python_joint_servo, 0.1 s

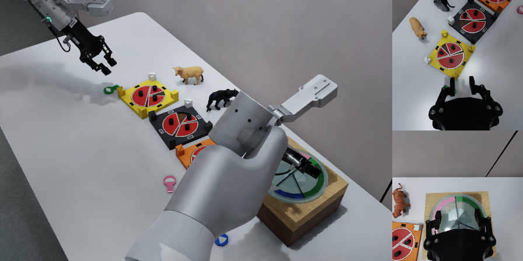R joints 56 30 -47 -74 85 51 -43, 659 -221 133, 68 3 -74, 4 -100 0, 69. L joints -99 70 116 -90 -64 28 -32, 502 289 121, 41 -45 -80, -77 -63 -4, 29. Camera 203 -529 717, 41 58 -70, 82 -57 0
right.servo_j([0.969, 0.525, -0.815, -1.290, 1.489, 0.894, -0.750])
right.gripper.move(0.069)
left.servo_j([-1.724, 1.227, 2.020, -1.572, -1.118, 0.483, -0.556])
left.gripper.move(0.029)

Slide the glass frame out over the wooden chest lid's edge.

right.servo_j([1.092, 0.428, -0.880, -1.037, 1.406, 0.902, -0.601])
right.gripper.move(0.070)
left.gripper.move(0.030)
